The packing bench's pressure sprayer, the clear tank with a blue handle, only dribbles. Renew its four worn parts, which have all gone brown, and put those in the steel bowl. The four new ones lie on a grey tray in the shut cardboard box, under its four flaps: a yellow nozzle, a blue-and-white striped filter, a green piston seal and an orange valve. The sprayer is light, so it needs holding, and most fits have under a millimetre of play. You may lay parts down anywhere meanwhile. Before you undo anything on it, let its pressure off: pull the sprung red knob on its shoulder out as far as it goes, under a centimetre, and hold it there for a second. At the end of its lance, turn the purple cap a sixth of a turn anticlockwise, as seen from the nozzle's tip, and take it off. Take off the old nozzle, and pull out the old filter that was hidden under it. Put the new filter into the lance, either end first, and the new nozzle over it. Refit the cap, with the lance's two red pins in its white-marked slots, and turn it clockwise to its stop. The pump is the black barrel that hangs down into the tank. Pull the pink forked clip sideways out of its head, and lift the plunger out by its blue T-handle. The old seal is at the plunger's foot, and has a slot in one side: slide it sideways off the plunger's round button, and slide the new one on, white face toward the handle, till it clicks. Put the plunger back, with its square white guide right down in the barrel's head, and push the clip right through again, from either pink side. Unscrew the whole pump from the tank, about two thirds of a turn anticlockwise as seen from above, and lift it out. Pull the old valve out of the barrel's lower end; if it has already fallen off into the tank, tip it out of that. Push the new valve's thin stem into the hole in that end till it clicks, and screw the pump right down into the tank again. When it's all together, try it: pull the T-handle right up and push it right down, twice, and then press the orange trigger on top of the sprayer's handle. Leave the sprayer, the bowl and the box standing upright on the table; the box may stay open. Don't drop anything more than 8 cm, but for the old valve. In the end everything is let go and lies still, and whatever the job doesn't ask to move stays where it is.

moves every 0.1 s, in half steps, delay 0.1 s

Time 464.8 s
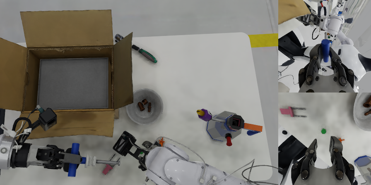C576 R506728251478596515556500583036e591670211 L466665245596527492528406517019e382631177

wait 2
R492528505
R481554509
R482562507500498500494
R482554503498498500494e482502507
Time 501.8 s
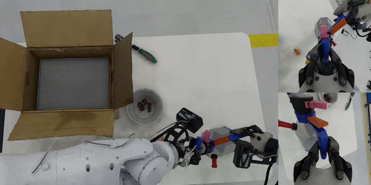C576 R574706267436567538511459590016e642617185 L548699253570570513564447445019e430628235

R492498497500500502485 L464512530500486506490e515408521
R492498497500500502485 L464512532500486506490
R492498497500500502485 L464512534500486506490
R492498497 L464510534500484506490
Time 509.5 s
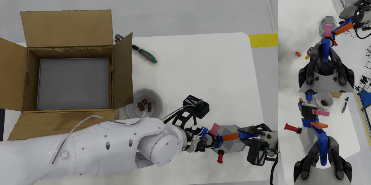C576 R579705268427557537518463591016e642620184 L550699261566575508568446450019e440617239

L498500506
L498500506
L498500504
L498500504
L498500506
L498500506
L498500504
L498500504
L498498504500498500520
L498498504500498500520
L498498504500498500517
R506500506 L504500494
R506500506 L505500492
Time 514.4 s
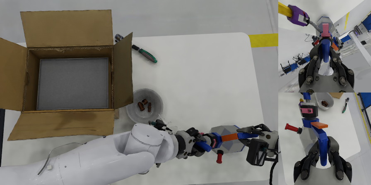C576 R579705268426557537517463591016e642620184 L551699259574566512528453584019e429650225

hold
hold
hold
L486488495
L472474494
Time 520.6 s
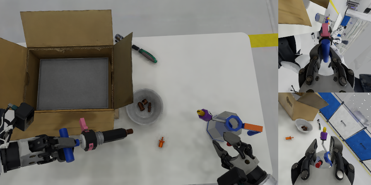C576 R553688263440508579559437551037e636637168 L464655255587544522534414537019e379613170

R358456494521512489500
R360452491523512488500
R363452487523512488495
R361450483525510486495
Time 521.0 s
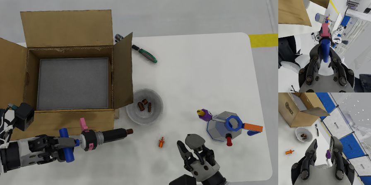C576 R526681261448503585553422535035e622657164 L464655255587544522534414537019e379613170

R359448478525510484500
R383458482521510485500
R405466484517506491500
R450484493508504495500
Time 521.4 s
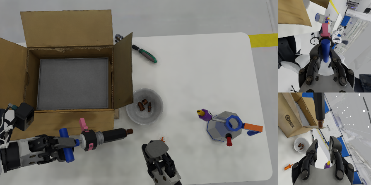C576 R503673257453495588544412518032e603672162 L464655255587544522534414537019e379613170

R482494499
hold
hold
hold
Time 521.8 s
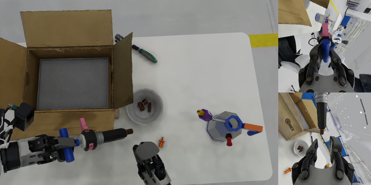C576 R501672257454495588544412518032e597675162 L464655255587544522534414537019e379613170

R487504521
R475508540500502502500
R475502548500502504495
R477498547500502502495
R488496529502502500470
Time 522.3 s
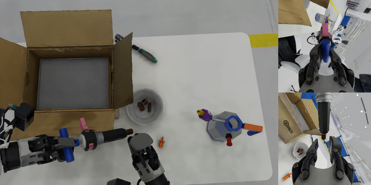C576 R496673265455495589545412518028e593677166 L464655255587544522534414537019e379613170

R495496512502500500472e497504516
R500500500500500500484e505500508
R500500500500500500488
R500500500500500500488
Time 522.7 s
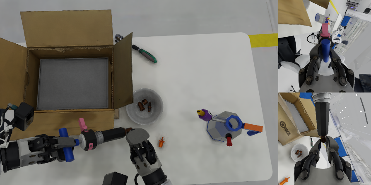C576 R496673266455494589545412517013e592678168 L464655255587544523534414537019e379613170

R500500500500500500488
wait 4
R520510503
R538522509
R551530513
R553532516
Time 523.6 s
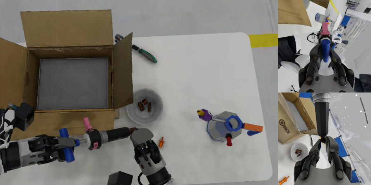C576 R501675267454494589546413517013e596676168 L464655255587544522534414537019e379613170

R553530514
R551530513
R533520510
R512510503
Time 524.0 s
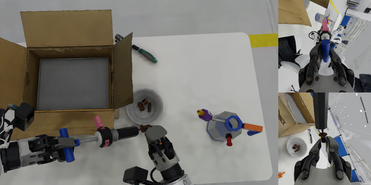C576 R509681270455494589545412517013e602674168 L464655255587544522534414537019e379613170

hold
hold
R523508492
R545516485498502502490
R555496456487512515490
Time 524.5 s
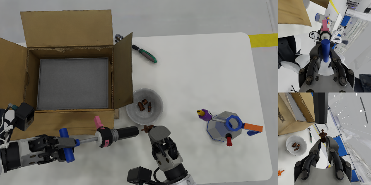C576 R514682269456494589546413517013e604672164 L464655255587544522534414537019e379613170

R551468429480522529490
R537466430471522538490
R530482446467520542490
R519506485463516544490
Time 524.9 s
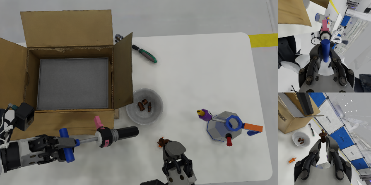C576 R523678257471505596571434525013e606668155 L464655255587544522534414537019e379613170

R509530515457510545490
R500554554455504541490
R493566580457500539490
R489574598460498531490e456540555
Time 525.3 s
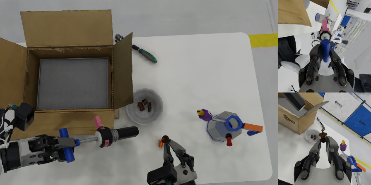C576 R522689264469526591585465539013e603670157 L464655255587544522534414537019e379613170

R485580601460494525490
R481584599459494519490
R479584599459496515490
R470584592455496511490
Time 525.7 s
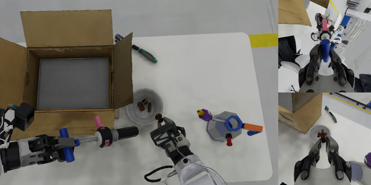C576 R517708282459548578586493550013e593677172 L464655255587544522534414537019e379613170

R466588584449496509490
R464572556448502502490
R466558530448506494490
R460542505458506493490
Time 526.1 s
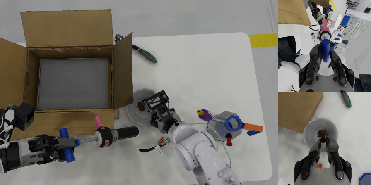C576 R511727291460576552587514547012e580679191 L464655255587544522534414537019e379613170

R462534497468508492490
R464540506482504497490
R466546522
R483530517498500500515
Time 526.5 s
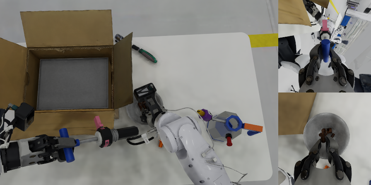C576 R506734293463582545589517543012e572678198 L464655255587544522534414537019e379613170

R492510505498500500515
R494496502500500500512
hold
hold
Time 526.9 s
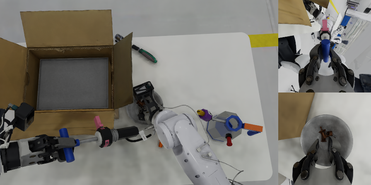C576 R505736294464582544589517542026e570678200 L464655255587544522534414537019e379613170

hold
hold
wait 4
R513472485
R526444470
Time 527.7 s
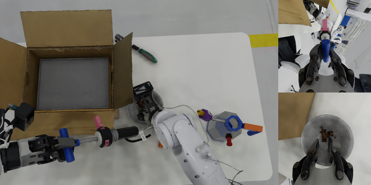C576 R505733292463582543589517543026e572678198 L464655255587544522534414537019e379613170

R547420451497498512500
R562410438493496522500
R573410433490498523500
R569414429490500523500
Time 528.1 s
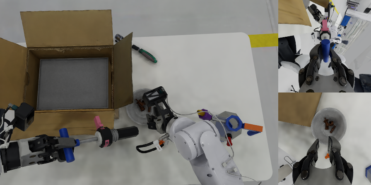C576 R516713279450578537584533543026e582679188 L464655255587544522534414537019e379613170

R553440427489504513500
R539466428488506503500e553492455
R506512434491512489500e536492468
R490548443496518476500
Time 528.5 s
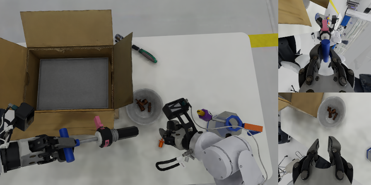C576 R522708268452580536587536535026e587679181 L464655255587544522534414537019e379613170

R466586444496526464506
R455604451499534456506
R465592450499534462500e438510492
R485570453498534470500e439508478
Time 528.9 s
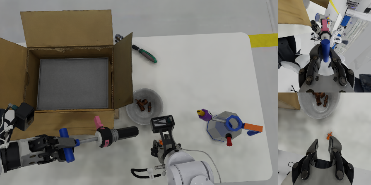C576 R517726258486589543599509512031e582680176 L464655255587544522534414537019e379613170

R517538463499530482500
R527520458497526492500
R526506476498516496500e479498456
R507504488e478498468
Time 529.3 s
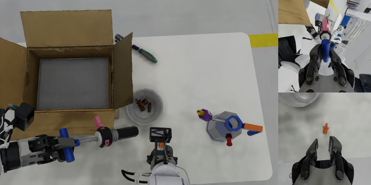C576 R522731253503590544600499495031e576681172 L464655255587544522534414537019e379613170

R498502496
hold
hold
hold
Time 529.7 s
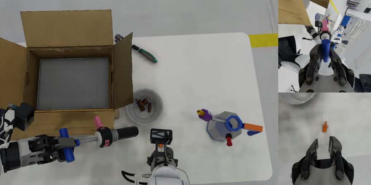C576 R521731252503590543600500494031e573681169 L464655255587544522534414537019e379613170

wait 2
R501516508
R501532516
R503538518e465498486
R503536520e457498481
R499540514
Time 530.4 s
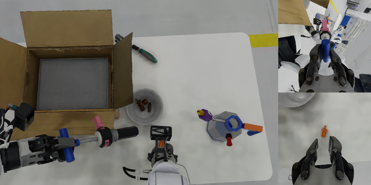C576 R522738257503590544600500494031e570681168 L464655255587544522534414537019e379613170

R501540514
R501522510498500500469
R500506504500500500469e486498497
R498498502500500500481e488498493
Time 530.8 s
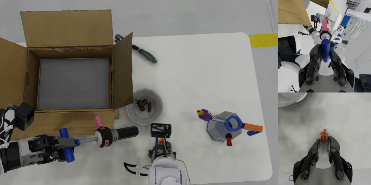C576 R522742258503590544600500494011e567681168 L464655255587544522534414537019e379613170

R498500498498500502489
R500500500500500500489
R500500502500500500489
hold
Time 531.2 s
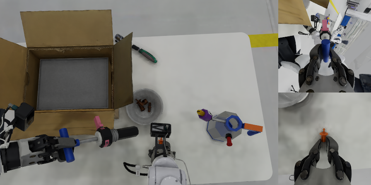C576 R522742258503590543600500494011e566681167 L464655255587544522534414537019e379613170

hold
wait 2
R508478497502498498490
R517454493506496498490
R508440503525482488490
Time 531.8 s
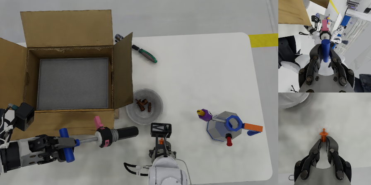C576 R523738258503589545600499495011e568680166 L464655255587544522534414537019e379613170

R497440508542470477490e533494460
R486442505548462473490e539492461
R486444503548462471490
R488440505548462469490
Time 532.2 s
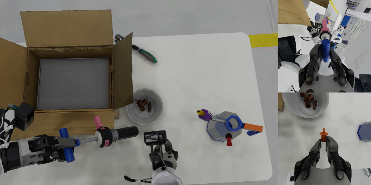C576 R522725261504569572597479515011e576679161 L464655255587544522534414537019e379613170

R487438507548462469490
R487434511548462471490
R487432511548462469490
R487428515550462469490
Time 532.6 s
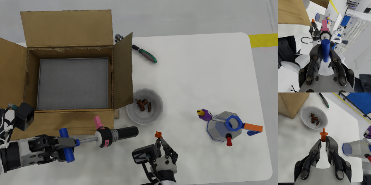C576 R519709264491535593581448527011e590677162 L464655255587544522534414537019e379613170

R485428515550462469490
R487426517552462471490
R487424517552462471490
R487424517552464471490
